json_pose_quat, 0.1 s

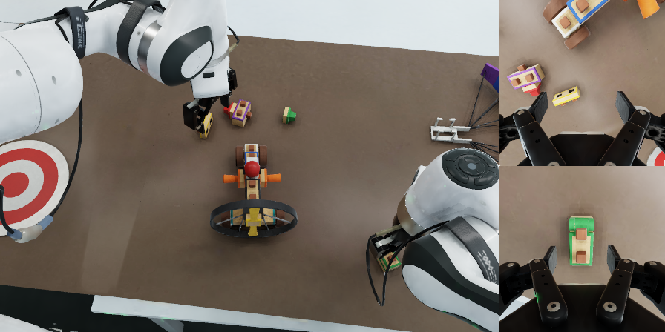R 275 -256 65, 0 0 -100, 44 -90 0, 60. L 516 149 135, -2 1 -100, -86 50 2, 87. Camera -7 8 859, 49 6 -87, 10 -99 -1
{"right": {"position": [0.275, -0.256, 0.065], "rotation": [0.000, 0.974, 0.226, 0.002], "gripper": 0.060}, "left": {"position": [0.516, 0.149, 0.135], "rotation": [0.005, 0.498, -0.867, -0.011], "gripper": 0.087}}

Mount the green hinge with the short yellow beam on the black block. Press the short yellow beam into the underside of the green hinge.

{"left": {"position": [0.545, 0.160, 0.117], "rotation": [0.000, 0.562, -0.827, -0.003]}}
